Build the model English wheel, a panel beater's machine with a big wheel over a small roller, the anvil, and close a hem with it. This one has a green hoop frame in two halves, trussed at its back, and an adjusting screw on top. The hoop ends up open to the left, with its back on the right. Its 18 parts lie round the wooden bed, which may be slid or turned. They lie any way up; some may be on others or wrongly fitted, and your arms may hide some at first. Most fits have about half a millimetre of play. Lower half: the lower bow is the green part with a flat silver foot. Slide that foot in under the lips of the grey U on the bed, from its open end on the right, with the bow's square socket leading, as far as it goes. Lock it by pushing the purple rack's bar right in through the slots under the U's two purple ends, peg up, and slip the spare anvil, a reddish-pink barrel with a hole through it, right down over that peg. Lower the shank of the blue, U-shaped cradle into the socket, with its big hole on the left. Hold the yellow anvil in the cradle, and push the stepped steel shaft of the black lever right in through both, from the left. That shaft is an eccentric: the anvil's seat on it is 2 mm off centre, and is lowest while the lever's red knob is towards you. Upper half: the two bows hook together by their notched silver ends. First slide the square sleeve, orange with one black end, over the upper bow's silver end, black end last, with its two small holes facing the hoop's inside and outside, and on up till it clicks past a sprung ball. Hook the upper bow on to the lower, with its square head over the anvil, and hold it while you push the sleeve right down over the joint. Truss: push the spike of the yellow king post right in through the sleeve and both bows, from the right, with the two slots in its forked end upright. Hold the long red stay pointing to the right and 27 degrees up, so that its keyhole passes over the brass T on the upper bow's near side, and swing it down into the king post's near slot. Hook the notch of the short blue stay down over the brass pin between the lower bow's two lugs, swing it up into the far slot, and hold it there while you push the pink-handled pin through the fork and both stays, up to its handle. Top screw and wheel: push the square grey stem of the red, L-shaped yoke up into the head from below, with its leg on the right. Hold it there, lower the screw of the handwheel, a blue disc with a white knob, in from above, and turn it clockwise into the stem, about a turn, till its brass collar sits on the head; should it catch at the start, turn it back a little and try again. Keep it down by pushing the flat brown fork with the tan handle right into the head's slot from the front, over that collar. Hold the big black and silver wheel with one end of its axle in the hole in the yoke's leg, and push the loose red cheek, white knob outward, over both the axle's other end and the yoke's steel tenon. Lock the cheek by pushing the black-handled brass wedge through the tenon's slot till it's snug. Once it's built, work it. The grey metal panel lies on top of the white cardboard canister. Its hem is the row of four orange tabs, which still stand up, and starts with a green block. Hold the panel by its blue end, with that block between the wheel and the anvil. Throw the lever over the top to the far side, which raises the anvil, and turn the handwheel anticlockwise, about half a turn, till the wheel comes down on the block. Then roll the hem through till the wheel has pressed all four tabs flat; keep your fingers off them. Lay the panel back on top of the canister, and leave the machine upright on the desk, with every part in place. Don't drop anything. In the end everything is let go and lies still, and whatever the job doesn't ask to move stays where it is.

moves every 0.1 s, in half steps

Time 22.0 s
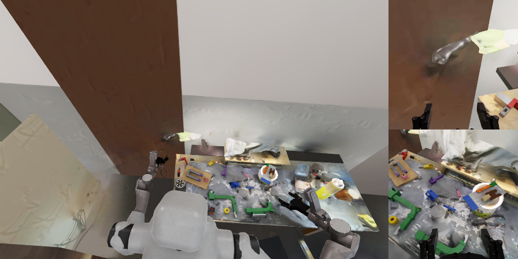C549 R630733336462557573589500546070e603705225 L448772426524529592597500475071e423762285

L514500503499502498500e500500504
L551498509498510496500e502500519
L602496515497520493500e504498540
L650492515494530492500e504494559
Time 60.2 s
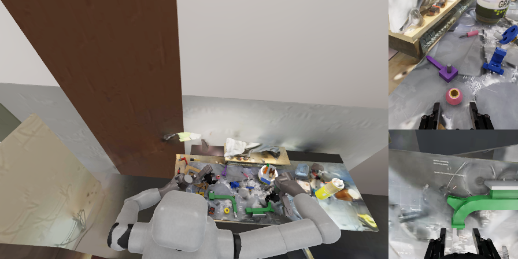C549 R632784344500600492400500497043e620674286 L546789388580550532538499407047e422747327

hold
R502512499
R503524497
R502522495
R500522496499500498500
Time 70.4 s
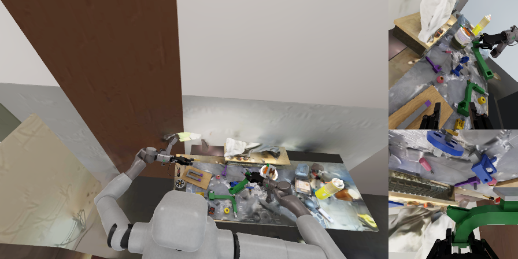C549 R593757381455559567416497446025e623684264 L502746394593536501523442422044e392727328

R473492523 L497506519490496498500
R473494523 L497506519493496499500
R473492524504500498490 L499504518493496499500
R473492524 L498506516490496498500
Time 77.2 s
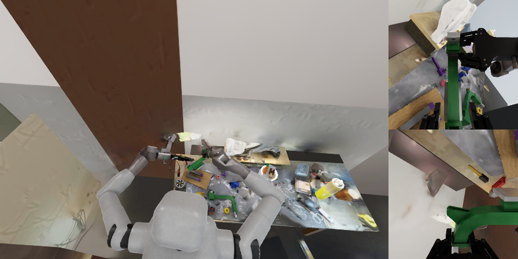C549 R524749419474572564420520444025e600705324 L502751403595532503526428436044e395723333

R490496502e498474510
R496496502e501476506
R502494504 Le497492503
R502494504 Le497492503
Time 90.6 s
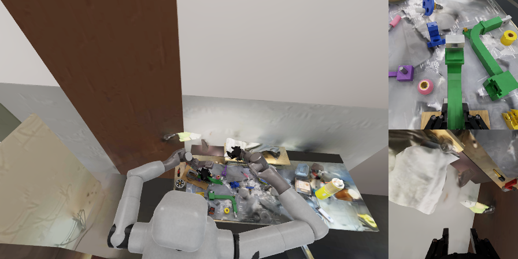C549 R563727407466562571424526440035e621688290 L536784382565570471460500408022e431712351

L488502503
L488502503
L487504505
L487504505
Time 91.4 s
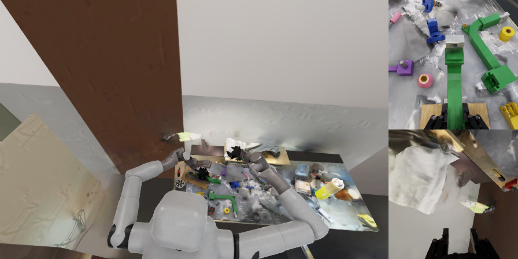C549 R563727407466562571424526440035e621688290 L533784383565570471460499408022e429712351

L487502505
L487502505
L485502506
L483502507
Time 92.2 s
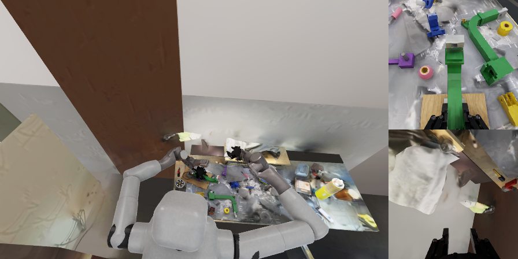C549 R563727407466562571424526440035e621688290 L529784384565570471460499408022e426711351

L485502506
L483502507
L483502507
L483502507
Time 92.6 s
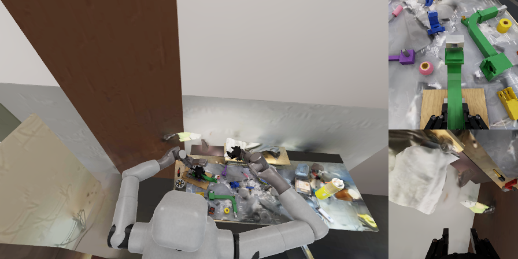C549 R563727407466562571424526440035e621688290 L527784385565570471460500408022e425711351

L483502507
L483502507
L483502507
L483502507
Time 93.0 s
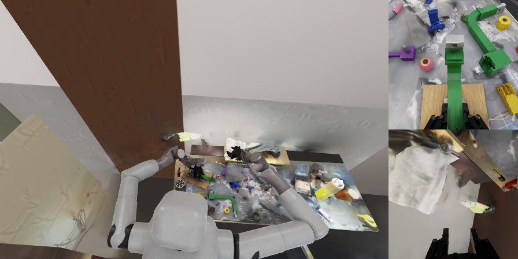C549 R563727407466562571424526440035e621688290 L524784386566570471460500408022e424711351

L483502507
L482504508
L480504509
L480504509
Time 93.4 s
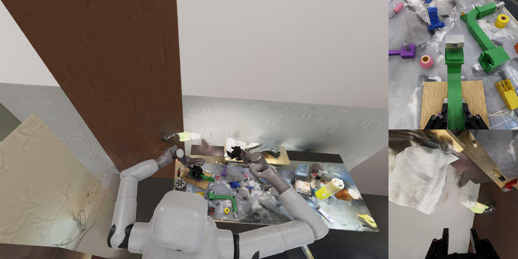C549 R563727407466562571424526440035e621688290 L522783387566570471460500408022e423711351

L479504511
L482504510
L482504508
L478504509
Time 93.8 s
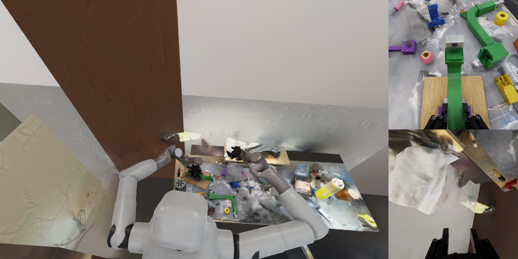C549 R563727407466562571424526440035e621688290 L520783388566570471460500408022e422711351

L479504511
L482504508e492488501
L480504509e492486501
L478504509
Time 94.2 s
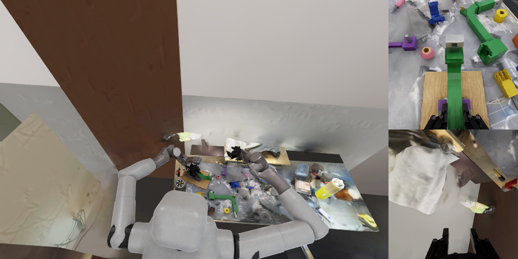C549 R563727407466562571424526440035e621688290 L518783389566570471460500408022e421709351

L482504508
L480504509
L480504509
L480504509
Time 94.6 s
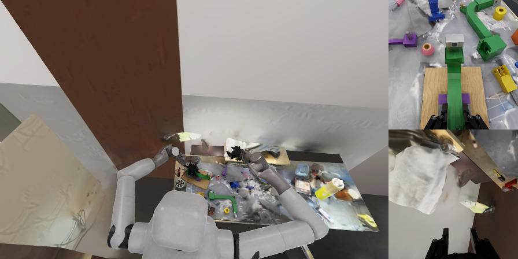C549 R563727407466562571424526440035e621688290 L515783390566570471460500408022e420709351

L482504510
L481506510
L481506512
L485506511
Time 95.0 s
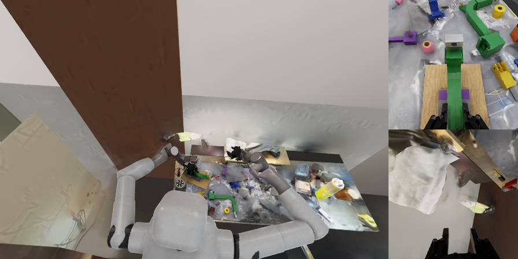C549 R563727407466562571424526440035e621688290 L514783391566569470459499409022e420709351

L488506507
L490506507
L490506507
L492506506
L492506506
L492506506
L492506506
L488506507
L485506511
L485506511
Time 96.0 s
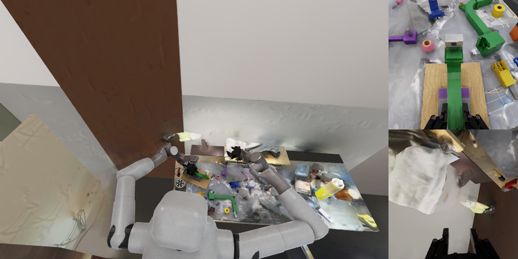C549 R563727407466562571424526440035e621688290 L513783391566569470459500409022e420709351

L489506509
L490506507
L490506507
L490506507
L490506507
L490506507
L490506507
L489506509501494502490
L489506509501494502490
L489506511501492502490
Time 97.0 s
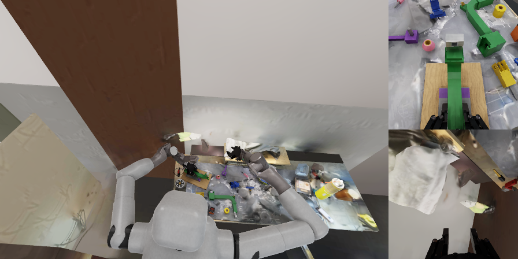C549 R563727407466562571424526440035e621688290 L513783391566569471461500408022e419709351

L489506515501488502490
L490506517501484502490
L491506519501484502490
L491508519501484502490
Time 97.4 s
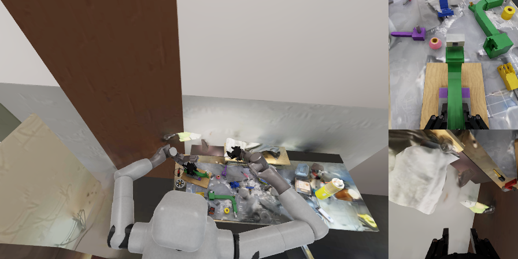C549 R563727407466562571424526440035e621688290 L513783393568569477468500405022e416709350

L492506521501482502490
L492506521501480502490
L493506518501480502490
L494506518501480502490
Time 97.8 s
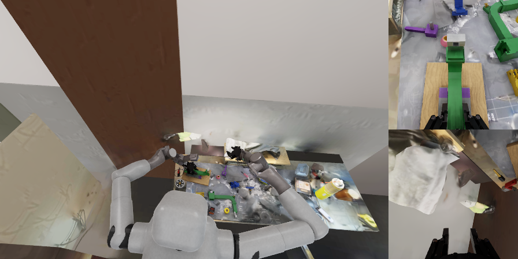C549 R563727407466562571424526440035e621688290 L513783396570570485480500402022e413709349

L494506518500482500490
L496506515500482500490
L496506515501482502490
L494506516501482502490
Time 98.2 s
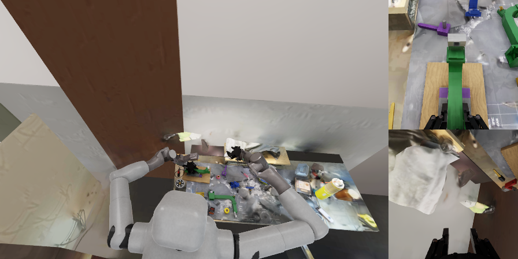C549 R563727407466562571424526440035e621688290 L514783398571570493491500400022e411709348

L494506516500482500490
L491506515500484500490
L488506514501484502490
L487506514501486502490
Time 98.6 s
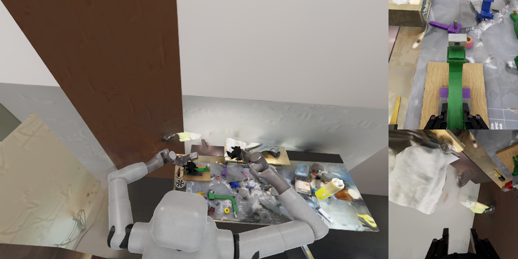C549 R563727407466562571424526440035e621688290 L514783400572569500501500400023e408710347

L484506513501488502490
L484506513499490503490
L483506512499492503490
L485506511501494502490
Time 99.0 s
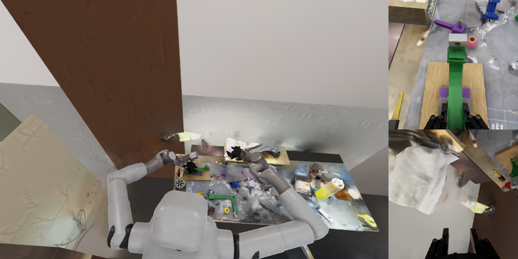C549 R563727407466562571424526440035e621688290 L513783401572570503505499400023e407710346

L487506510
L487506510
L487506510
L487506510
L487506510
L487506510
L487506510
L493504505500498500514
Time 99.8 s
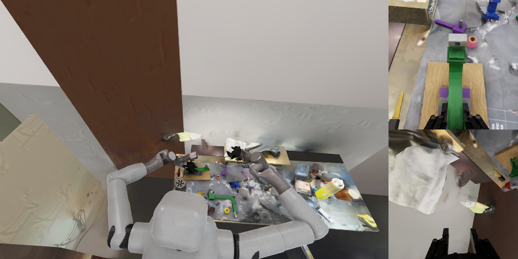C549 R563727407466562571424526440035e621688290 L513783401572570503505500400024e407710346

L498502501
L497500499500500500509
L498500494
L498500496
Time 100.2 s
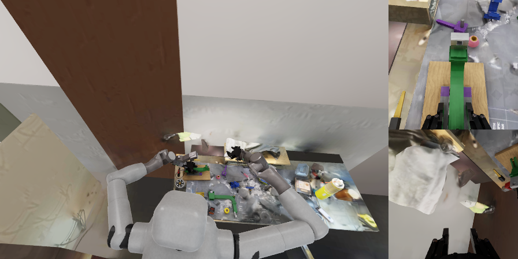C549 R563727407466562571424526440035e621688290 L512783401572570504506500400034e407710346

hold
L490492496
L479482496
L471474499
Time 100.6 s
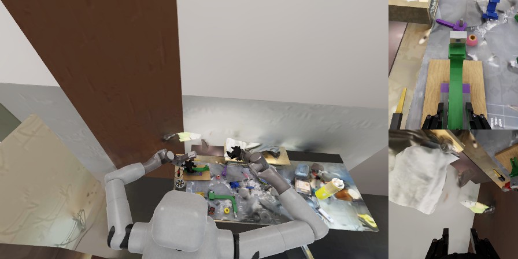C549 R563727407466562571424526440035e621688290 L510781401572570504505500400034e404709345

L471470497
L471470497
L471472497
L482482499
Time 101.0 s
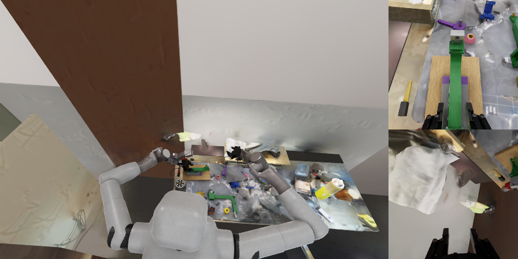C549 R563727407466562571424526440035e621688290 L504776401572570504506500400034e400706344

L493494499
L500500496
L500500496
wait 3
R500502500e500500500
R497506503499502503500e500500504
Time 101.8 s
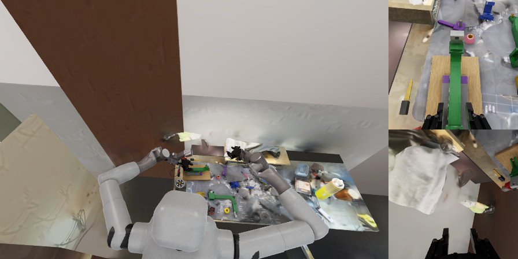C549 R563727407466562571424526441035e621688290 L504775401572570504505500400034e399706343

R494514507496504506500e498498510
R491522508491506508500e494496518
R489528511489508509500e492496523
R488532514488510512500e492496527
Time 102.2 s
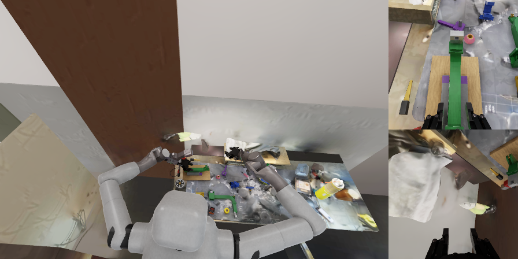C549 R561732409465564568419517443035e620688294 L504775401572569504505500400034e399706343

R489540515484514513500e489494531
R489548515479516513500e487494536
R489552515478516514500e484492539
R491558515477518512500e482492540
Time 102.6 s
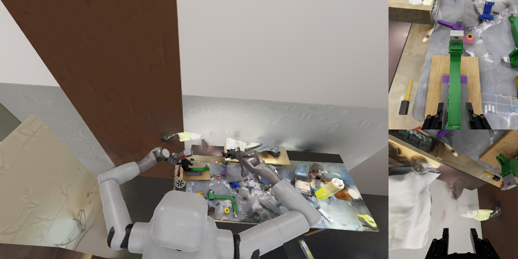C549 R558741412465570563412500452035e618686301 L504775401572570504505500400034e399706343

R494562511476522510500e481492543
R494564507473524509500e478490544
R500568504470524506500e476490545
R503568501471524504500e472490547
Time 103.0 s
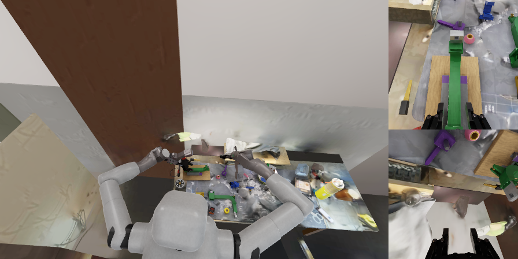C549 R557754413471579553406485470035e613684309 L504775401572570504505500400034e399706343

R506568498470526502500e471490545
R509568492470526500500e469490544
R511564489471526497500e466490543
R513560484470526495500e465490541
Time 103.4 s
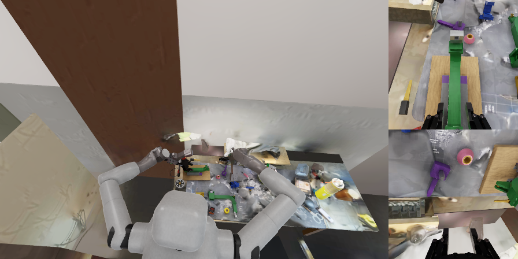C549 R559768410479590539402480493035e607682318 L504775401572570504505500400034e399706343

R514552481471526493500e464490539
R516546480473524492500e464488537
R513540479473522494500e463490535
R516532480475522491500e464490533
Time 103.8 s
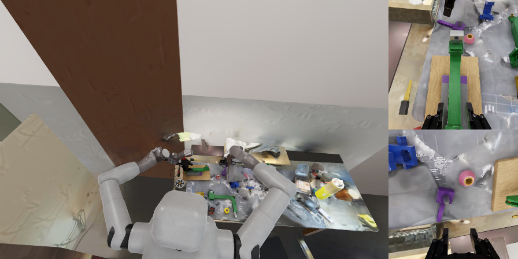C549 R561777405488597522402485515035e600680325 L504775401572570504505500400034e399706343

R514526481476520490500e465492530
R511520480479518492500e467492525
R510516483482516493500e470492521
R509510485486514493500e471492519
